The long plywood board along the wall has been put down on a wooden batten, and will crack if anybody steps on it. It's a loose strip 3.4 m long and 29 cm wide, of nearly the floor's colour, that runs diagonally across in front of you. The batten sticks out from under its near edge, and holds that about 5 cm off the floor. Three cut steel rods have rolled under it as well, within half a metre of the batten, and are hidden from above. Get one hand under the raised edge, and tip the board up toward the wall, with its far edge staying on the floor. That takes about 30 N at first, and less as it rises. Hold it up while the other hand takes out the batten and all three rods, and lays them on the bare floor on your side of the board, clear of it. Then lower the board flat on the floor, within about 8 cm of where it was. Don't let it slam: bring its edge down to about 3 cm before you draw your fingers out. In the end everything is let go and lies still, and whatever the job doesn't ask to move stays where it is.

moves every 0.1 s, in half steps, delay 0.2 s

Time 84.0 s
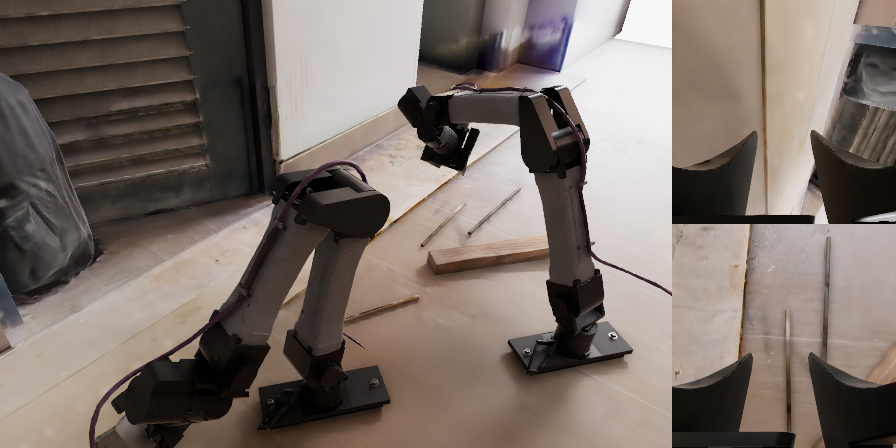C535 R569650526549560563580498440059 L428673383424559528451420535057

L522468447470494486500
L518506451472492483500
L521540459477490477500
L524548463481488474500
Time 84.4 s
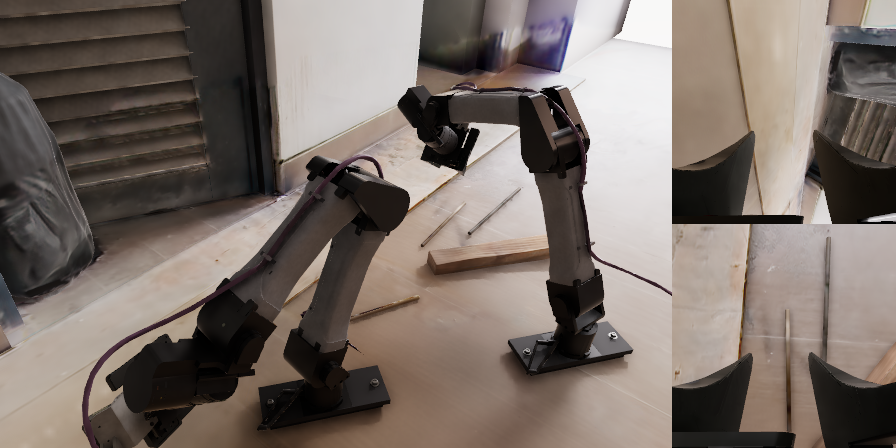C535 R569650526549560563580498440059 L430657379421555527456419539062

L523548461481488474500
L523548461481486474500
L517546462481488476500
L514542464481488478500
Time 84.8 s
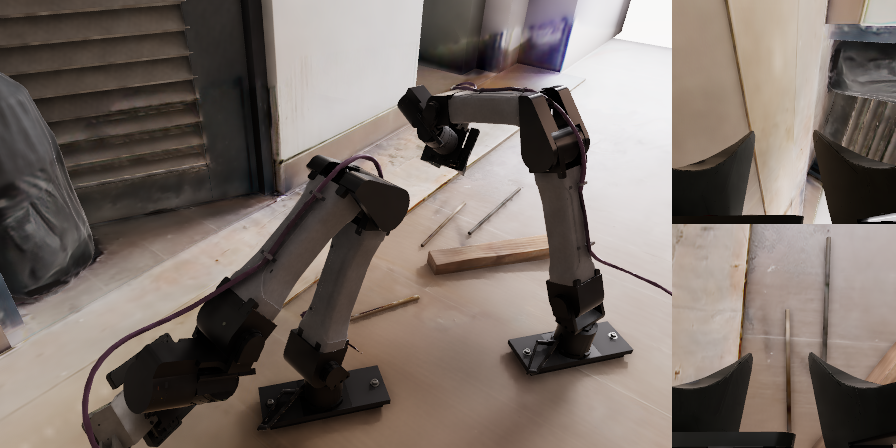C535 R569650526549560563580498440059 L431657378422556528456419540062

L512534468483488480500
L509526471486488484500
L505520475488488487500
L504516481491490491500
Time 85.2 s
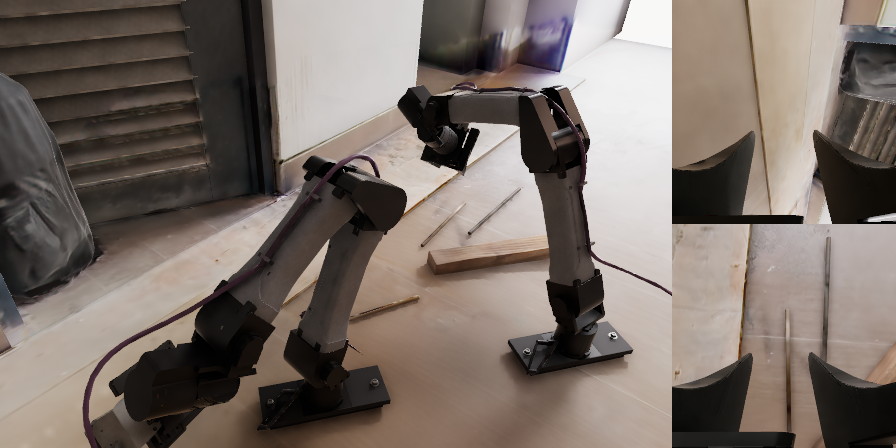C535 R569650526549560563580498440059 L432661377425561525452423542062

L504512487495494493500
L503506494498496496500
hold
hold
